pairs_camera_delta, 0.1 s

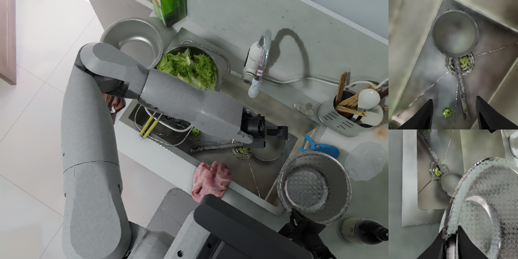R 319 267 1077, -24 -57 78, 49 -77 -41, 12. L 214 19 1151, 28 12 95, -6 99 -11, 46. Camera 1202, 0 -23 -97

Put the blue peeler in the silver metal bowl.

R: position x=-8 y=+0 z=-20 rotation rx=+0.7 ry=-0.1 rz=-2.9 grip=-12 | L: position x=+25 y=+2 z=-24 rotation rx=+0.4 ry=+1.0 rz=+2.9 grip=+4
